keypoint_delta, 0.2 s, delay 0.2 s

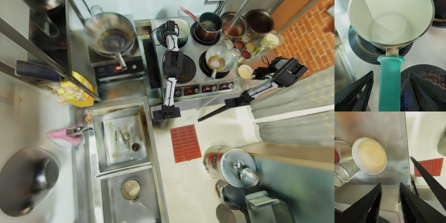R 840 920 550, 1 98 21, -3 21 -98, 39. L 117 847 766, 19 81 55, 95 0 -32, 74. Camera 1288, 9 97 23, 100 -9 0

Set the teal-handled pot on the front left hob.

R500500500500500500500500500 L501500501496500502505500499
